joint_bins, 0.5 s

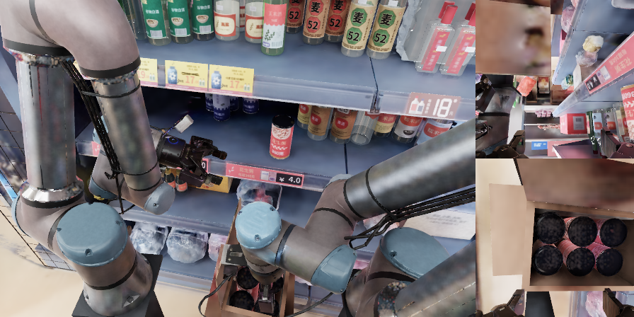R joints 154 -100 156 -142 -102 160, 31 -58 -352, 16 -15 -98, 98 -7 17, 87. L joints 64 -69 159 -229 -148 37, 250 75 -193, -1 -94 -34, 100 -1 0, 88. Camera -328 -6 373, 74 6 -67, 8 -100 0

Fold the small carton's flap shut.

121 117 115 150 136 125 254 128 128 128 128 128 128 254
